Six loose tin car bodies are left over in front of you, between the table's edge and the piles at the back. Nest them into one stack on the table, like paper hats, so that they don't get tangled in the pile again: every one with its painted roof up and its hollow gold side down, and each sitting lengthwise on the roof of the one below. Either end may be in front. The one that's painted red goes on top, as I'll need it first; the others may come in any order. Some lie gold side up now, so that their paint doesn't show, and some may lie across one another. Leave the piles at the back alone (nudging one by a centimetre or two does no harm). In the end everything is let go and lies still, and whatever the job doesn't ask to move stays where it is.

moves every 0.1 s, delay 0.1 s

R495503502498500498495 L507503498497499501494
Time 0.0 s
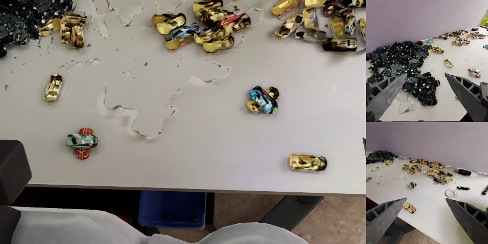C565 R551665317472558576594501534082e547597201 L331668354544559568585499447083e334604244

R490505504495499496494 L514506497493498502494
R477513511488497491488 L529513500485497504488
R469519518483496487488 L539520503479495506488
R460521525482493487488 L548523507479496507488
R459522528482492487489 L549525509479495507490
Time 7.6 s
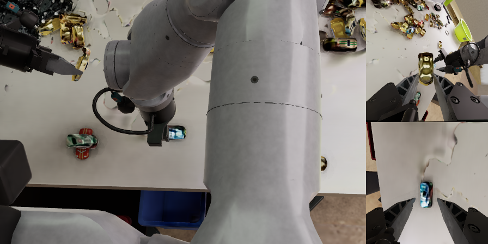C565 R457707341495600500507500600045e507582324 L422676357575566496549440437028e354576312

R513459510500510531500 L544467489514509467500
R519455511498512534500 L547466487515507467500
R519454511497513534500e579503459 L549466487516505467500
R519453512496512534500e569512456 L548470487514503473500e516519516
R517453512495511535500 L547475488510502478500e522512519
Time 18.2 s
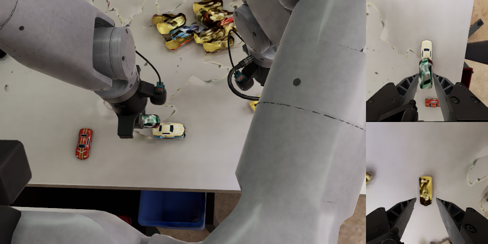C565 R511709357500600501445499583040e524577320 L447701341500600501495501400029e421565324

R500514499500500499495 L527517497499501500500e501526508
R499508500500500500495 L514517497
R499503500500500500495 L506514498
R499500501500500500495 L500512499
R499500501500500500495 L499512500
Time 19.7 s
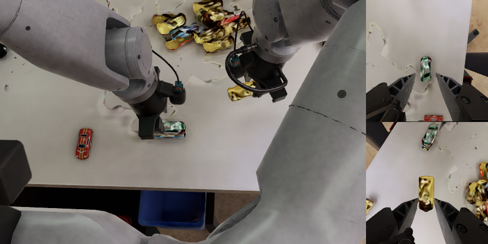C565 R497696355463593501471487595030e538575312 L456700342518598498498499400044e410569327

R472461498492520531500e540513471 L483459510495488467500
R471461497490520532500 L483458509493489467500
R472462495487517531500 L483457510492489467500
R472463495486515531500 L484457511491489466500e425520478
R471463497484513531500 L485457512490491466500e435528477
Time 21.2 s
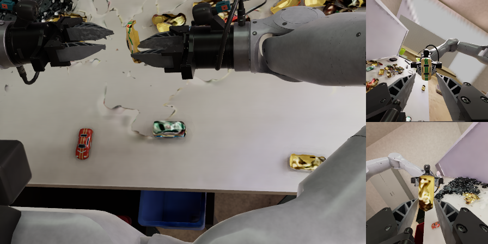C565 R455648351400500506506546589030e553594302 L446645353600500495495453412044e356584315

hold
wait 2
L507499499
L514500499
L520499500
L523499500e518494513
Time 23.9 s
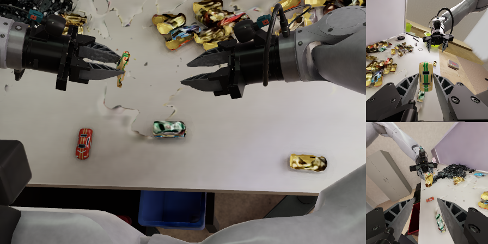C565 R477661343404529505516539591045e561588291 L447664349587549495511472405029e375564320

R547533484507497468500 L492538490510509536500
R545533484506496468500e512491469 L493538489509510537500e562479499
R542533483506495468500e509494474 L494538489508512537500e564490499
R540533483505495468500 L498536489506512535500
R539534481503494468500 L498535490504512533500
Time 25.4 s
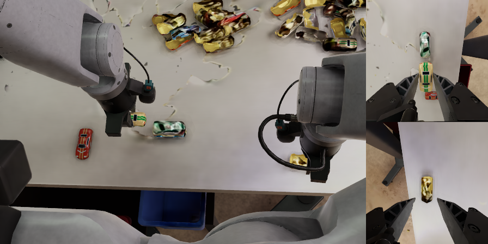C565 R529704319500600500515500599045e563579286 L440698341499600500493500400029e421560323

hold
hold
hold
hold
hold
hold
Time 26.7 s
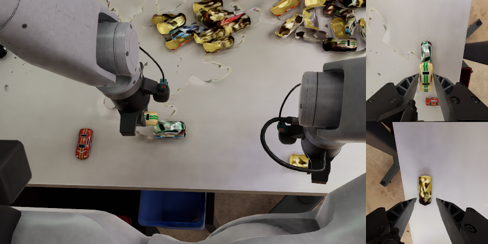C565 R530709320500600501516499599040e562581288 L448700342499600500494500400029e423563323

R499515498499500500495 L531518496
R499509499500500500495 L515517498
R498503499500500500495 L506515498
R499500500500500500495 L500513499e495514505
R499500500500500500495 L499512500e494514505
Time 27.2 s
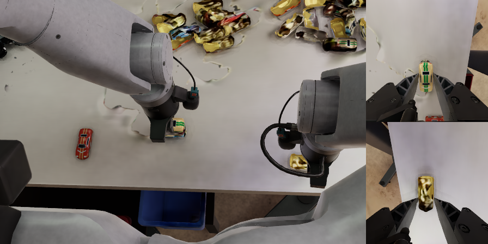C565 R530714320501600501516499599032e561584290 L458707341500600500493500400029e425573326

R499500499500500500495 L501507498
R499500499500500500495 L501503499
R499494500500500500495 L500502499500501500516
R499487500500500500508 L500502499500501500516
R488478506500501506500 L500494499500500500511
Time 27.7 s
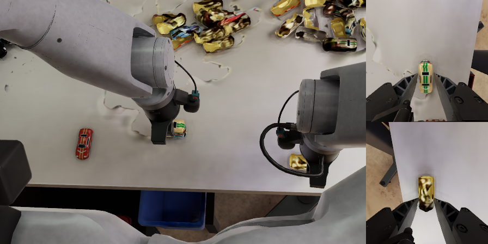C565 R529712320501600500516500599030e562584289 L458709341500600500493500400038e423575327

R476472511501503512500 L499486500
R464466519502506522500 L498475503500499494500
R455462522501508530500 L496468505499497489500
R456459526501509533500 L490461508498492479500
R458459526500509533500 L488458509496490470500
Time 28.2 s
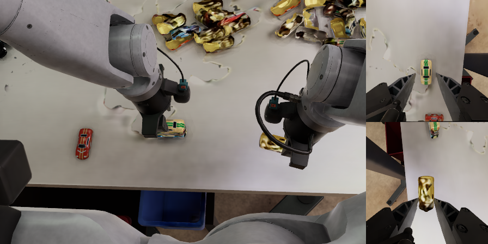C565 R512697325465594501522508597030e565581281 L458699341512599499495499400044e414568326

R459460525499508532500 L482457511494488467500e406488492
R459462522498507531500 L481458510493488467500e409501486
R459462519496506531500 L483459510492488466500
R458463518495504531500 L483459510491489466500
R457465518495503530500 L483460511490490467500
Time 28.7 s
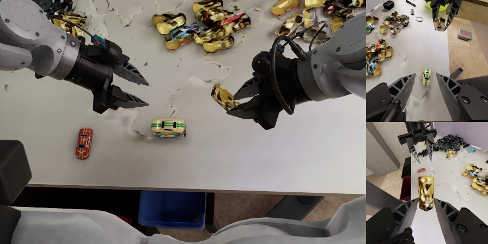C565 R489674337418557506526526593030e565585282 L452677345567574494508485402044e375566322

R455466517495502529500 L484460511489491467500
R454467515495501527500 L486460511488493467500
R453467515494500526500 L488459512488494466500
R454472513495499521500 L491462511489496469500
R457476511497499516500e483520521 L494465509490497472500
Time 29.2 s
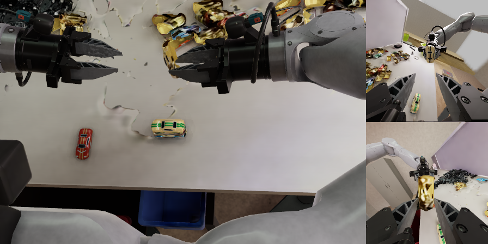C565 R467654347401511507512544589030e559593294 L446655350597521493503459409044e356580314

R468483507498499509500e489512512 L500474507494499483500
R479491504 L502483505498500494500e507494506
R490497502 L502489502e508488506
R495498500 L501497499
L501500498
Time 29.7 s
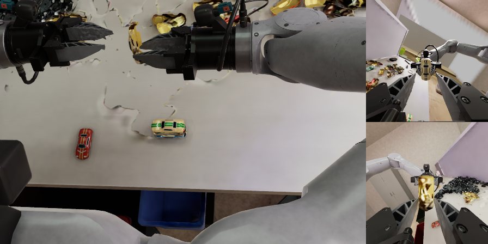C565 R455648351400500507506547588030e554597300 L446645353600500495495453412044e356585315

hold
hold
L508499499
L515499499
L521499499
L524499499e519494513
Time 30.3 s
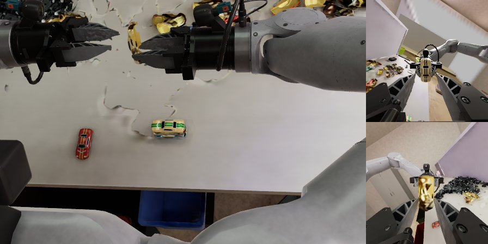C565 R455648351400500506506547588030e554597300 L450645352600501494495453412044e357584316

L522500498499500499494e520493514
L517502497499501501494
L509501498500501501488
L503499499500500500488
L501499500500500500488
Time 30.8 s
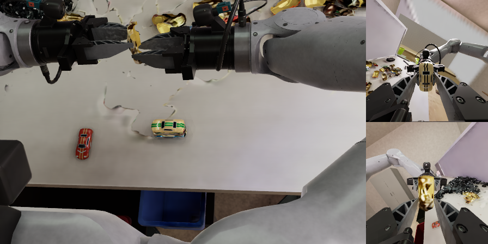C565 R455648351400500506506547588030e554597300 L458645352600500494495452412032e363582320

L500500500500500500488
L500500500500500500490
L500500500500500500494
R500500500500500500517 L500500500500500500494
R500500500500500500517 L500500500500500500494
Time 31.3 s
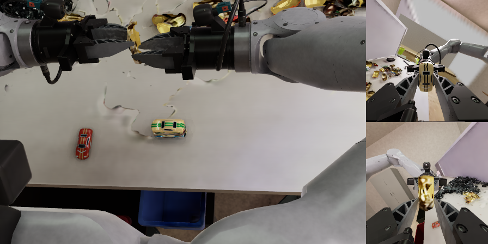C565 R455648351400500506506547588033e554597300 L458645352600500494495452412029e364582321

R500500500500500500511 L500500500500500500504
Le508495504
R507500499 L493502500e507494503
R513500499 L487506498501501502500
R529503497500501496500 L480519498506500514500
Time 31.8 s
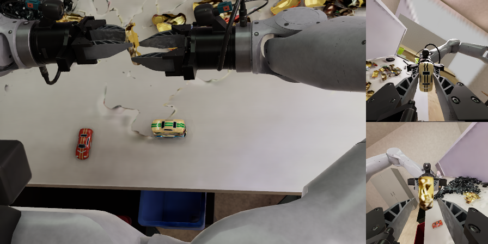C565 R457648350400500506505547588046e556596298 L455646351600501494495452412029e366578321

R541507495500501493500 L477530497510501526500
R553510491499501484500 L481533495512502532500
R558514487499501475500 L485535493513504535500
R556513487500502470500 L489536491512506536500
R550513487500502468500 L490536491511507536500
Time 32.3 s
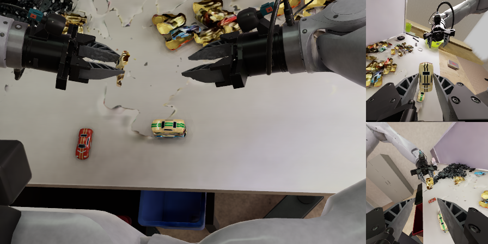C565 R478655344404529504518546587046e563589286 L447663349587550495511472405029e375563320

R539513487500501471500 L492536490510509536500
R530514489500501475500 L494536489509510537500e561478498
R517514492500501485500 L495536489508511537500e563489498
R507511495501500494500 L499535489506512535500
R503508496 L499534489504512533500
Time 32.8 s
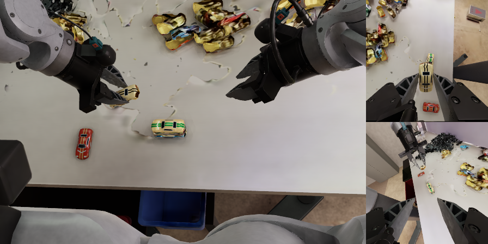C565 R494663339425566505536535586046e569584272 L442683345537593498506495400029e403551320

R501504497 L499533490503512531500
R501502498 L499525492502508519500e529520504
R501502498 L501519493501504508500e503517509
R500502498 L500510496
R500502498 L502504497
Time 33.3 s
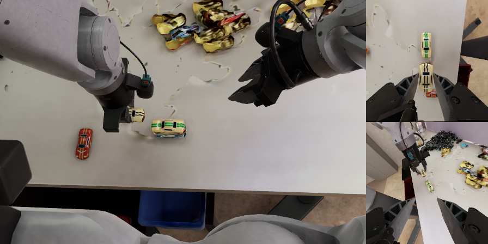C565 R494664338426567505537534587046e569584272 L440696341500600500493500400029e423557320

hold
hold
hold
hold
hold
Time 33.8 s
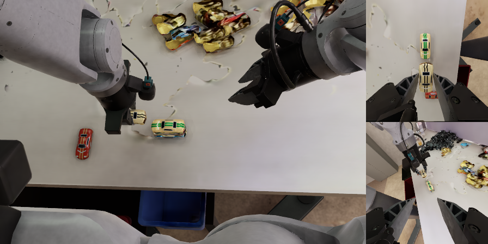C565 R494665338426567505537534586046e569585272 L441696342501600500493500400029e423558321

hold
L507501500500500501508
L516502500
L532506498e501514507
L542510497e500521510
L540514496
L531517497
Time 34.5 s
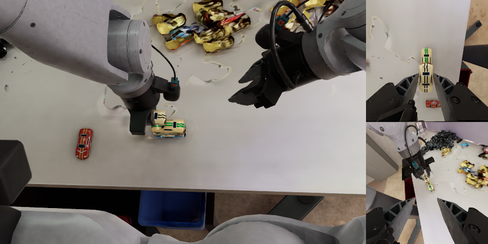C565 R494665338426567505537534586046e569585272 L454699341500600500494500400030e424565323

L515517497
L506515498e492518509
L501512499e488516510
L502511499
L501507499
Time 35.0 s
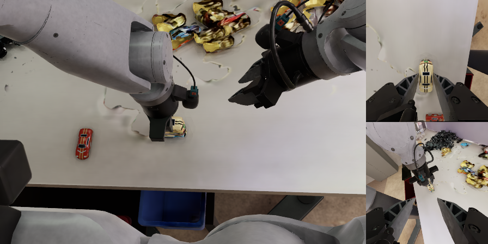C565 R494665338426567505537534586046e569585272 L458706341499600500493500400030e425572326

L500503500
L500501500500500500516
L499500500500500500516
L499493500500500500511e492496502
L499486500e490490501
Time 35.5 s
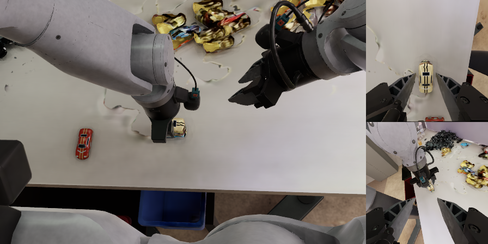C565 R494665338426567505537534586046e569585272 L458707341500600500494500400043e424573326

L493476500500506499500
L485471499500513499500
L470475499500527500500
L458482499500538500500
L451490497500542501500e484478493
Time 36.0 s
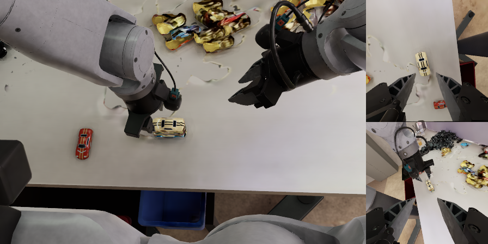C565 R494665338426567505537534586046e569585272 L451697340501600499464500407044e419563324

L452494497501543501500e485483495
L453500494500542501500
L453504495500542501500
L452510495500542501500
L451514495500542501500
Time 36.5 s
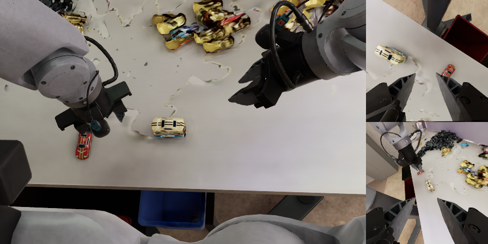C565 R494665338426567505537534586046e569585272 L426697339501600501405501470044e414557323

L456518494499534501500e492512508
L462520494499527502500e490516510
L475517496500514500500
L484513497
L493506499
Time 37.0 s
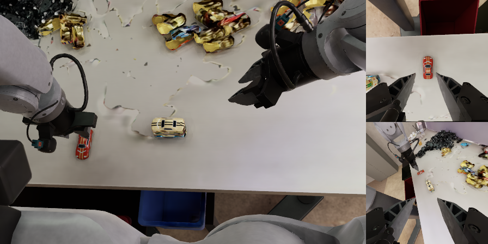C565 R494665338426567505537534586046e569585272 L410704337500600500400500510044e412562325

L498502500
hold
hold
L501506501
L501513501500499500500
L501517500
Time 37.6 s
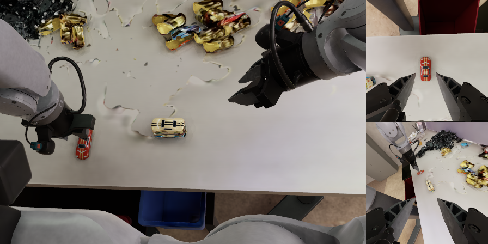C565 R494665338426567505537534586046e569585272 L409707337500600500400500509044e411564327

L500518500
L500516500500499500494
L499514500500499500494
L499508500500500500488
L499503500500500501488
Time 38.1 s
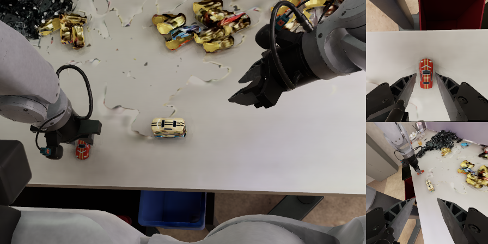C565 R494665338426567505537534586046e569585272 L410714337501600500400501508039e411571329

L500500501500500501488
L500500500500500500488
L501492500500500500490
L501484500500500500494
L509474503500488500494
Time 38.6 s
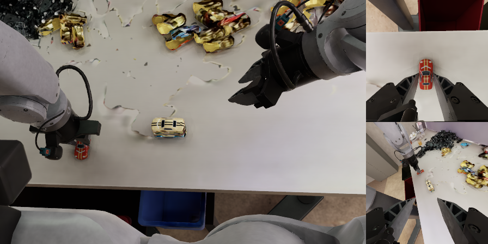C565 R494665338426567505537534586046e569585272 L409712337500600499400500508029e410569328

L518469504500476500494
L527469506501465499504e481474491
L530471506501457499500e477479493
L533474506501454498500
L533476506501455499500
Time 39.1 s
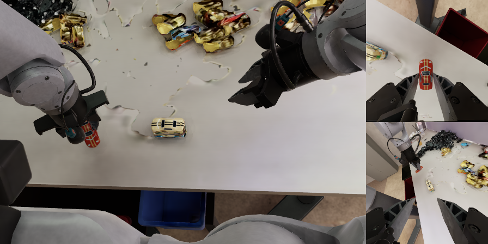C565 R494665338426567505537534586046e569585272 L419700339499600500413499451029e405560325

L532480506500455499500
L532482507500455499500
L531488507500458499500e484509504
L531494505500461499500e485516507
L525502503500475498500
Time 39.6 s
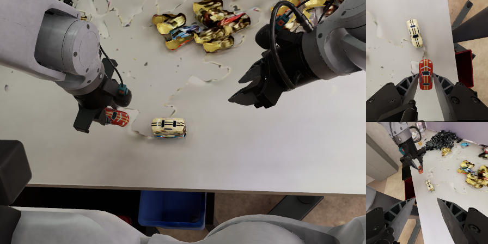C565 R494665338426567505537534586046e569585272 L433691341499600500477500403029e399559325

L519507502500489499500
L509505500500496500500
L505502499
hold
hold
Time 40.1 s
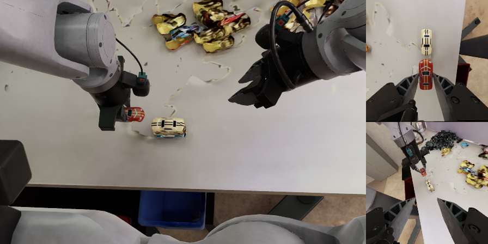C565 R494665338426567505537534586046e569585272 L439693342500600500494500400029e399564327

hold
L510501499500500499508
L517502498
L531506498
L541509497
L538514496500502500500
L528518497
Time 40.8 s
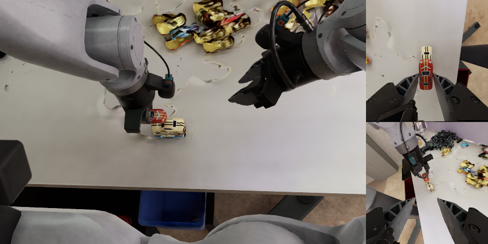C565 R494665338426567505537534586046e569585272 L453697341500600500493500400029e407569329

L514517498
L505514499e515507500
L500512500e514503499
L498512502
L499507502
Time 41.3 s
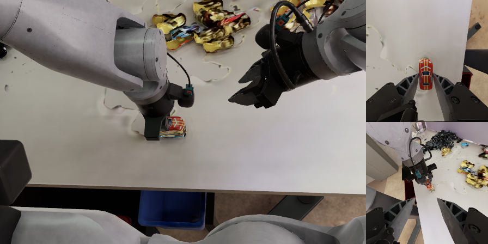C565 R494665338426567505537534586046e569585272 L457703340500600500493500400029e414574329

L499503500
L499501500500500500517e509495497
L499501500500500500517e511494496
L498492501500501501511
L498484501
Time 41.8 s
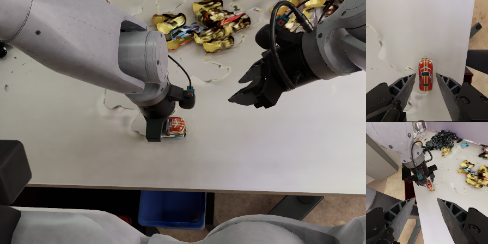C565 R494665338426567505537534586046e569585272 L457704340500600500493500400044e417572328

L501469502
L500458501
L501448502
L501443502
L502456503
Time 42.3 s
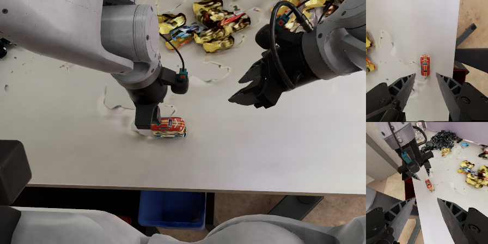C565 R494665338426567505537534586046e569585272 L456686340499600499492499400044e414560324

L501471503
L500487500
L501495500
hold
hold
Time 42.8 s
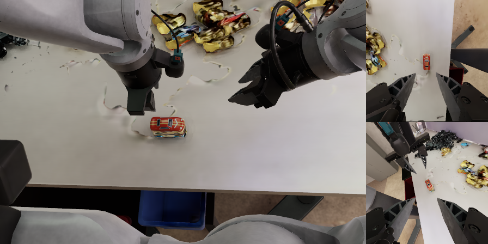C565 R494665338426567505537534586046e569585272 L456676341500600500492500400044e411552320

hold
hold
hold
hold
hold
hold
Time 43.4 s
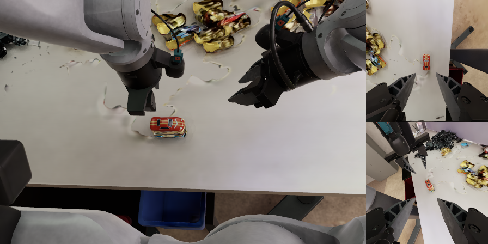C565 R494665338426567505537534586046e569585272 L457676341500600500492500400044e411552320

hold
hold
hold
hold
hold
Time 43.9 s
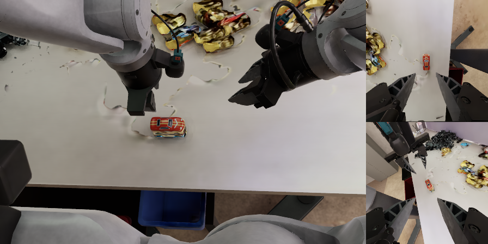C565 R494665338426567505537534586046e569585272 L457676341500600500492500400044e411552320

done
